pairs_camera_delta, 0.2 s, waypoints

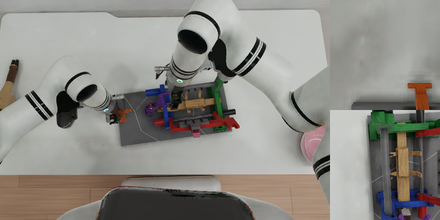R 15 -45 684, -13 25 96, 13 96 -23, 58. L -153 10 817, 6 21 98, -14 -97 22, 14. Camera 861, -2 -22 -98

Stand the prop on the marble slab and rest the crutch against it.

R: position x=+4 y=+3 z=+14 rotation rx=-0.1 ry=-0.2 rz=+0.1 grip=+1 | L: position x=+0 y=+0 z=+0 rotation rx=+0.1 ry=+0.0 rz=+0.1 grip=-14
